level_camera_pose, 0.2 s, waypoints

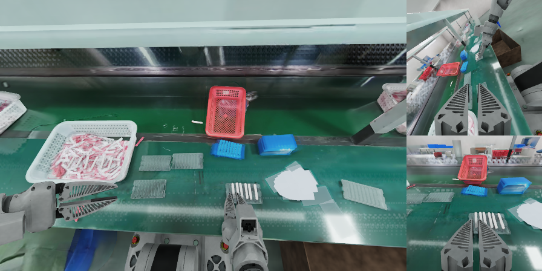R 81 586 112, 0 67 74, 100 0 0, 14. L -272 447 98, 77 55 33, -4 56 -83, 26. Camera 611, -4 85 53, 100 4 0
R520647278500567574600500500014 L432612275577555533496556417026

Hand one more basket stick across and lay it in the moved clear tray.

R520641276500567574600500500018 L432612275577555533496556417027
